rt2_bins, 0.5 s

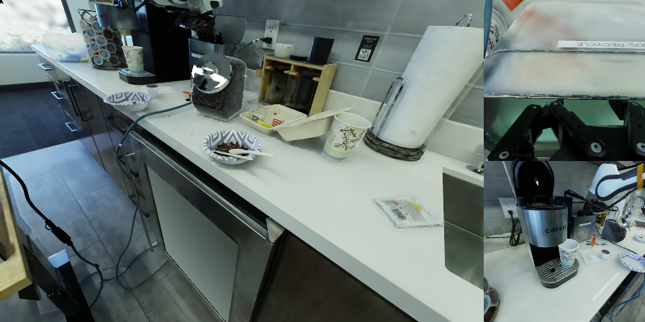R 875 90 161, 41 -2 -91, 4 100 0, 62. Camera 207 -673 282, 64 52 -56, 67 -73 10

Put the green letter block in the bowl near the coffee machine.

0 89 117 197 124 117 133 78
